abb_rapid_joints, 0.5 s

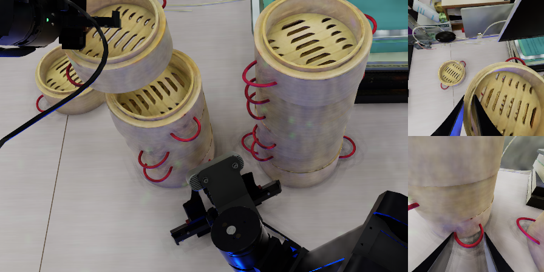R joints 58 124 49 55 29 9, 337 70 24, 85 43 -29, 45 -89 1, 41. L joints -12 98 106 -59 -3 -5, 431 221 271, 63 -7 -77, -10 -99 1, 15. Camera 1 0 725, 50 10 -86, 3 -100 -9
T_ROB_R: MoveAbsJ [57.9,123.9,49.3,55.5,29.5,8.9], vmax, fine, tool0;
T_ROB_R: g_MoveTo 40.8;
T_ROB_L: MoveAbsJ [-11.9,97.6,105.9,-59.0,-3.0,-4.9], vmax, fine, tool0;
T_ROB_L: g_MoveTo 15.2;

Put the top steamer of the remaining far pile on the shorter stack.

T_ROB_R: g_MoveTo 31.0;
T_ROB_L: MoveAbsJ [-16.7,92.8,96.3,-54.7,-4.1,-5.5], vmax, fine, tool0;
T_ROB_L: g_MoveTo 0.0;
